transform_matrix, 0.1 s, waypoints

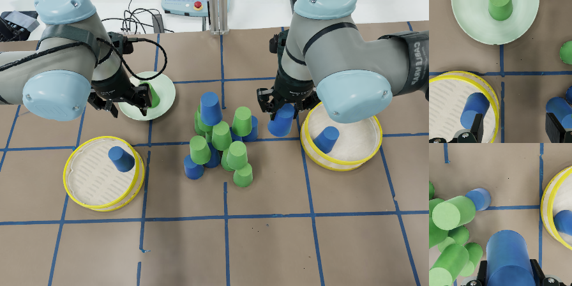R 508 -146 241, 0 -1 -100, 0 -100 1, 47. L 539 225 229, 0 0 -100, 1 -100 0, 68. Camera 188 -5 813, 40 4 -91, -2 -100 -5
right matrix: 1.000 0.003 0.002 0.508 0.003 -1.000 -0.006 -0.146 0.002 0.006 -1.000 0.241; gripper: 0.047
left matrix: 1.000 0.006 0.002 0.539 0.006 -1.000 0.003 0.225 0.002 -0.003 -1.000 0.229; gripper: 0.068

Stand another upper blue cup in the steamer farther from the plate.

right matrix: 1.000 0.010 -0.007 0.546 0.010 -1.000 -0.004 -0.229 -0.007 0.004 -1.000 0.219; gripper: 0.008
left matrix: 1.000 0.015 0.000 0.552 0.015 -1.000 0.002 0.125 0.000 -0.002 -1.000 0.280
